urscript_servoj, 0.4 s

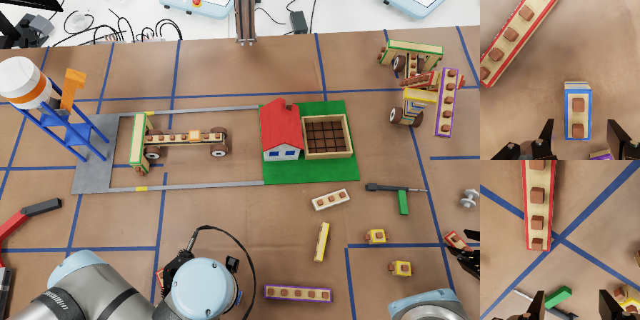R joints 16 -118 151 -114 -62 65, 304 -475 96, 42 28 -86, -62 78 -4, 51. L joints -127 -84 -137 -50 90 254, 204 53 85, 0 0 -100, 93 -36 0, 52. Camera 192 -19 828, 41 5 -91, 0 -100 -5
servoj([0.2842, -2.0599, 2.6385, -1.9821, -1.0763, 1.1324]) # right
rq_move(105) # right
servoj([-2.2171, -1.4665, -2.3831, -0.8643, 1.5771, 4.4369]) # left
rq_move(105) # left

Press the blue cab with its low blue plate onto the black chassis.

servoj([0.1586, -1.9770, 2.6410, -1.9849, -1.0639, 1.0284]) # right
